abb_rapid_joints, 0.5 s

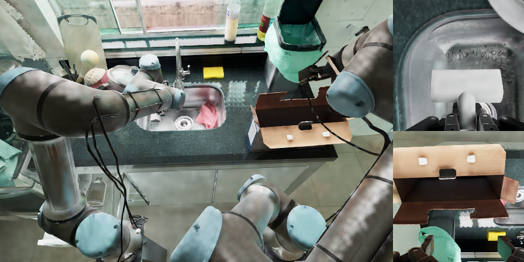R joints 45 -128 110 -94 -70 -41, 369 -351 419, 48 1 -88, 0 100 1, 88. L joints 66 -63 105 -131 -92 68, 580 173 14, -2 -3 -100, 100 -4 -2, 23. Camera -101 5 917, 53 0 -85, -3 -100 -2
T_ROB_R: MoveAbsJ [45.4,-127.6,110.3,-93.9,-70.1,-40.9], vmax, fine, tool0;
T_ROB_R: g_MoveTo 87.5;
T_ROB_L: MoveAbsJ [65.7,-63.3,104.8,-130.7,-91.8,67.7], vmax, fine, tool0;
T_ROB_L: g_MoveTo 22.6;

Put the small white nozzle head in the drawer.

T_ROB_R: g_MoveTo 87.6;
T_ROB_L: MoveAbsJ [64.9,-70.9,104.2,-123.3,-90.2,66.5], vmax, fine, tool0;
T_ROB_L: g_MoveTo 0.1;
